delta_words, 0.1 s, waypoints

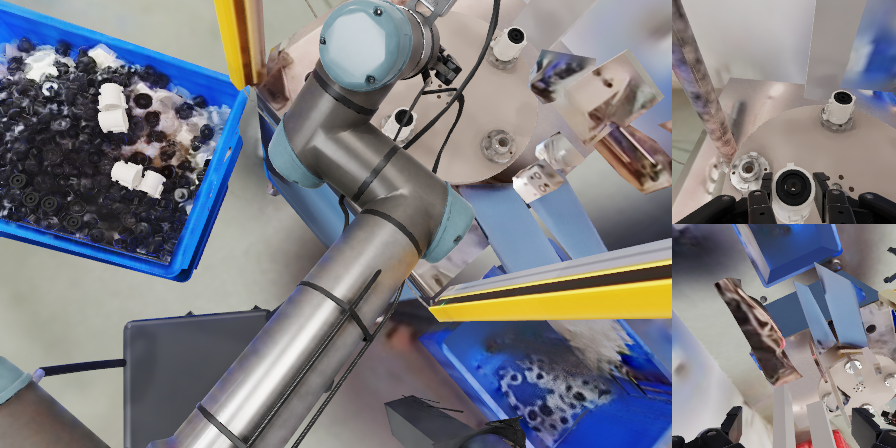R 648 285 81, -15 88 45, -97 -3 -26, 88. L 198 594 393, 44 75 50, 75 0 -66, 37. Camera 821, 11 97 21, 99 -11 0

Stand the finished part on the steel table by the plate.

L right 3 up 5 near 109 tipaway 0 close 37
